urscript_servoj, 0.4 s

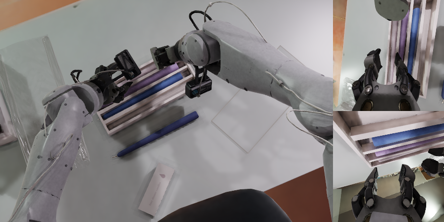R joints -2 -74 -29 -48 -142 -9 -32, 588 -85 62, 31 35 -89, -20 93 30, 61. L joints 38 -74 -37 -54 77 -37 -18, 562 38 61, 38 -57 -72, -92 -29 -26, 36. Camera 192 33 1288, 20 -6 -98, -29 -96 0
servoj([-0.0400, -1.2996, -0.5082, -0.8457, -2.4734, -0.1565, -0.5554]) # right
rq_move(127) # right
servoj([0.6547, -1.2987, -0.6387, -0.9446, 1.3427, -0.6475, -0.3225]) # left
rq_move(179) # left

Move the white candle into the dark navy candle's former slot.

rq_move(128) # right
servoj([0.6588, -1.3013, -0.6357, -0.9428, 1.3451, -0.6447, -0.3211]) # left
rq_move(178) # left
